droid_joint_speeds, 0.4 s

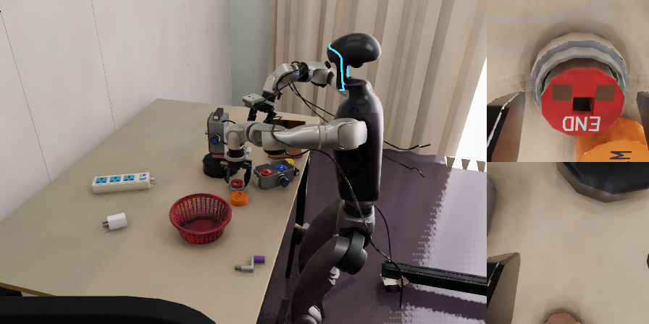R joints -91 -58 68 5 67 62 35, 336 -73 135, 23 43 -87, 86 -50 -2, 65. L joints -90 34 -87 25 -19 46 -66, 331 112 31, -1 1 -100, -100 -5 1, 58. Camera -97 1120 756, 32 -80 -51, -93 -37 0

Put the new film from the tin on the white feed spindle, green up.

[0.41, -0.44, -0.08, -0.61, -0.27, -0.79, -0.14, 0.32, 0.00, 0.00, 0.01, 0.01, 0.00, 0.00, 0.00, 1.00]
